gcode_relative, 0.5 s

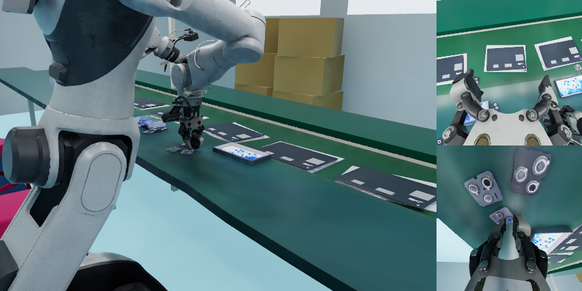R 282 30 18, 0 0 -100, 100 0 0, 14. L 460 246 239, 82 -12 -56, -15 -99 -1, 121. Camera -422 -1025 428, 58 75 -30, 79 -61 0

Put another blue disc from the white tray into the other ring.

T1 G91 G1 X22.1 Y-27.1 Z21.9 A0.0 B0.0 C0.0 S13.5
